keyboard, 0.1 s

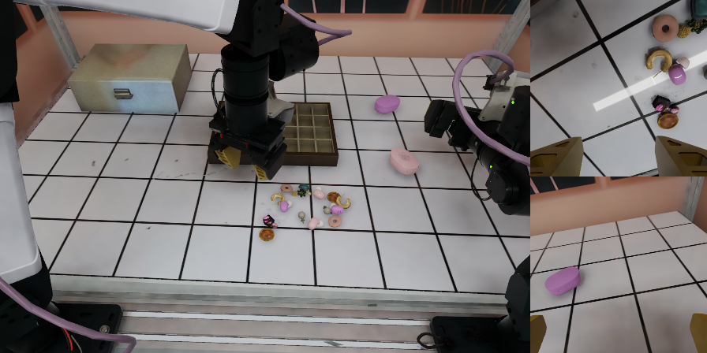R 358 367 501, 14 22 96, 98 11 -17, 93. L -28 378 381, -2 100 -2, 87 1 -49, 41. Camera 468, 0 72 69, 100 1 0

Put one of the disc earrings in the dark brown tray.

L> d6 s13 e2
